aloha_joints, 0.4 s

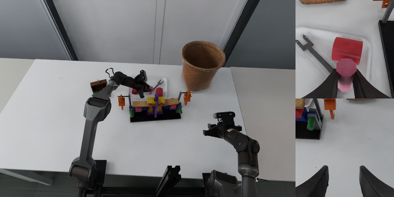R joints -11 44 -33 26 47 -37, 227 -279 197, 66 14 -74, 20 -98 0, 42. L joints -12 140 -112 -63 58 97, 515 39 69, 17 -78 -59, -98 -20 -2, 22. Camera -141 24 937, 56 2 -83, 6 -100 2
[-0.209, 2.451, -1.957, -1.097, 1.015, 1.698, 0.22, -0.188, 0.771, -0.568, 0.451, 0.819, -0.648, 0.42]

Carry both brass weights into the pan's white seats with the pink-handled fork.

[-0.212, 2.469, -1.941, -1.114, 0.984, 1.721, 0.00, -0.188, 0.771, -0.568, 0.451, 0.819, -0.648, 0.42]
